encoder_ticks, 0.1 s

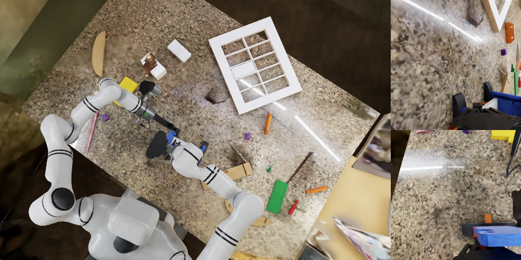R joints 84 90 -131 -83 -89 -78 168, 282 49 69, -4 26 -97, 100 3 -4, 8. L joints -42 -87 101 67 82 82 162, 363 72 53, -1 -71 -71, 1 -71 71, 2. Camera 292 -54 1163, 10 5 -99, 48 -88 1
3005,3067,558,1099,1035,1162,3964,8,1566,1058,3201,2809,2983,2981,3892,2

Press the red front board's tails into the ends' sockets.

3004,3067,558,1100,1034,1162,3963,21,1567,1058,3200,2813,2985,2980,3890,4
